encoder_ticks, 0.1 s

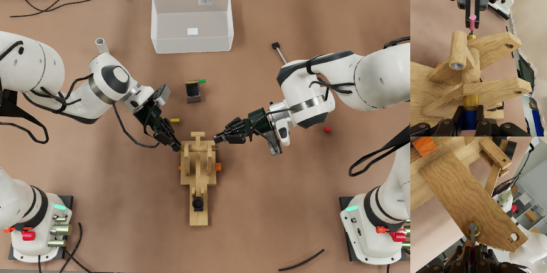R joints 88 6 -39 -152 116 117 62, 205 -43 185, -24 91 -34, -81 0 58, 9. L joints -42 7 -3 -143 -74 122 91, 189 88 162, -55 -61 -57, -73 3 68, 20. Camera -239 -15 1154, 42 1 -91, 0 -100 -1
3044,2118,1600,324,3364,3381,2756,9,1566,2127,2011,424,1202,3441,3081,20

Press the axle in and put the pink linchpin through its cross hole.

3048,2103,1599,321,3337,3405,2760,0,1566,2113,2013,409,1204,3446,3077,0
